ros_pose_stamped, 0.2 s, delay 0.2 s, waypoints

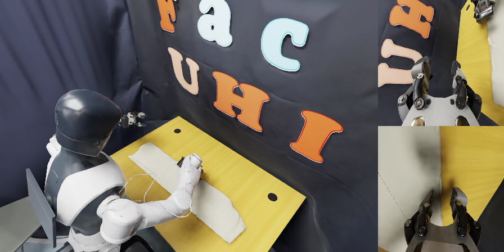R 599 -58 39, 37 23 -90, 92 4 39, 42. L 494 320 338, 61 -79 -8, -31 -15 -94, 49. Camera -106 -716 1264, 53 55 -64, 72 -70 -1
right_pose: {position: {x: 0.5990, y: -0.0576, z: 0.0394}, orientation: {x: 0.661, y: 0.717, z: 0.215, w: 0.061}}
right_gripper: {position: 0.0419}
left_pose: {position: {x: 0.4940, y: 0.3198, z: 0.3380}, orientation: {x: -0.350, y: 0.644, z: -0.672, w: 0.107}}
left_gripper: {position: 0.0487}

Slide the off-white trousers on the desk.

right_pose: {position: {x: 0.6000, y: -0.0570, z: 0.0324}, orientation: {x: 0.665, y: 0.713, z: 0.215, w: 0.062}}
right_gripper: {position: 0.0420}
left_pose: {position: {x: 0.4938, y: 0.3197, z: 0.3375}, orientation: {x: -0.351, y: 0.644, z: -0.672, w: 0.106}}
left_gripper: {position: 0.0477}
